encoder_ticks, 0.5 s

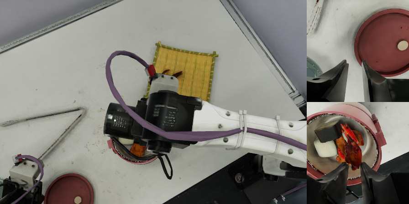R joints 51 105 106 -86 14 89, 227 -35 189, 25 -8 -97, -61 -79 -9, 18. L joints 9 75 48 -47 21 50, 243 309 75, 30 -31 -90, -70 -71 1, 22. Camera 158 2 775, 23 -14 -96, -48 -88 1
2629,3241,3249,1067,2207,3060,18,2148,2907,2592,1513,2288,2614,22

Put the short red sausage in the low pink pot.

2634,3285,3220,1064,2200,3100,14,2148,2907,2592,1513,2288,2614,22
